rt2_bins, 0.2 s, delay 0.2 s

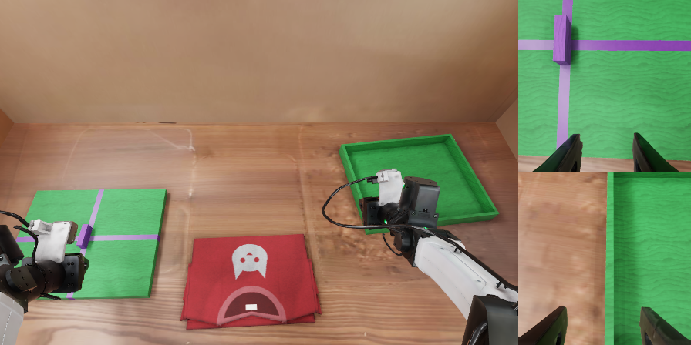R 427 -275 97, 72 10 -69, 13 -99 -1, 45. L 263 386 132, 49 2 -87, 4 -100 0, 33. Camera 62 5 783, 55 0 -83, -1 -100 0

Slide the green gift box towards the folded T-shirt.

0 128 128 114 128 129 129 135 128 128 128 128 128 128 166
